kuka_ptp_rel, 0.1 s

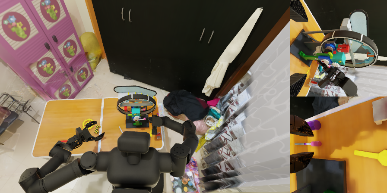R joints -54 -34 89 -80 75 -16 46, 504 -133 47, 47 3 -88, -4 100 1, 36. L joints 81 61 39 -122 47 -24 -29, 300 282 325, 63 -73 -28, -76 -65 -1, 105. Camera -142 -42 1521, 52 -1 -85, 2 -100 2

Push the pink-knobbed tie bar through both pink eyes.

R: PTP_REL {A1 0.02, A2 1.04, A3 0.17, A4 2.08, A5 0.32, A6 -0.01, A7 -1.24}
R: GRIP(35.6)
L: GRIP(104.8)
